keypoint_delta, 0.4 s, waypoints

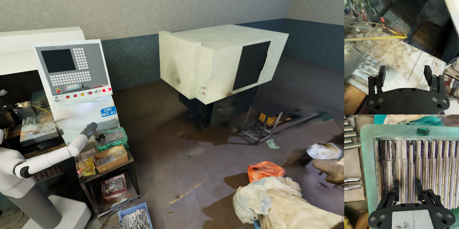R -716 1239 1235, 0 91 41, 84 -22 49, 27. L -1362 845 1245, 41 58 70, 86 0 -50, 68. Camera 1383, 0 60 80, 100 0 0

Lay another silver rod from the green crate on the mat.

R512504475503500498495504494 L500500500504500498496500502
